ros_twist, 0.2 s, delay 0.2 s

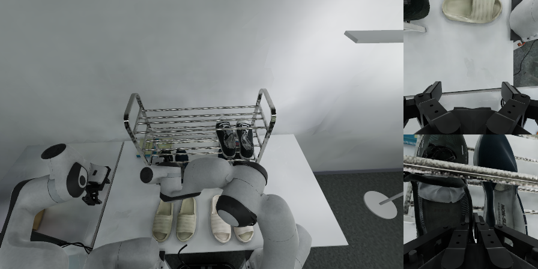R 449 206 148, 48 -14 -87, 7 -98 20, 5. L 244 452 368, 1 -3 -100, -100 6 -1, 85. Camera -81 -4 1135, 65 1 -76, -1 -100 -2

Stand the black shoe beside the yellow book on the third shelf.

right_twist: {linear: {x: -0.135, y: -0.034, z: 0.007}, angular: {x: -0.01, y: 0.01, z: 0.00}}
right_gripper: {position: 0.000}
left_twist: {linear: {x: 0.000, y: 0.000, z: 0.000}, angular: {x: 0.00, y: 0.00, z: 0.00}}
left_gripper: {position: 0.085}
